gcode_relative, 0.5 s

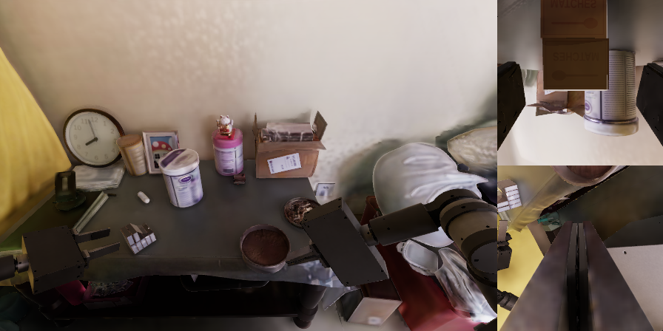R 421 -99 149, 14 73 -67, -40 -58 -71, 0. L 522 384 77, 67 -61 -42, 68 74 1, 60. Base. Camera 145 0 583, 83 0 -56, 0 -100 0

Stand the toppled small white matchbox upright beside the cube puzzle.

T2 G91 G1 X-10.7 Y8.1 Z16.4 A0.0 B0.2 C-0.2 S60.1
